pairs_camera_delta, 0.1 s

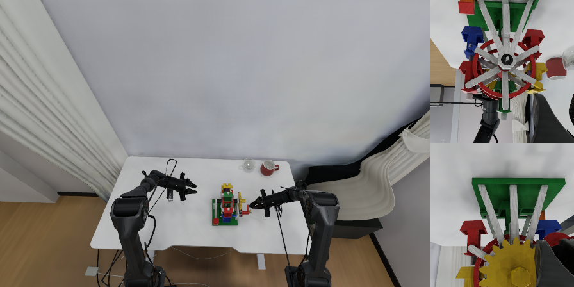R 209 342 999, -77 42 48, 1 76 -65, 12. L -108 237 944, 75 35 56, -13 -75 65, 23. Camera 1103, 2 -66 -75

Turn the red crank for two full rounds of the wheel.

R: position x=-1 y=+0 z=+4 rotation rx=+0.1 ry=-0.3 rz=+0.1 grip=-12 | L: position x=+0 y=+0 z=+0 rotation rx=+0.0 ry=-0.1 rz=+0.0 grip=+1
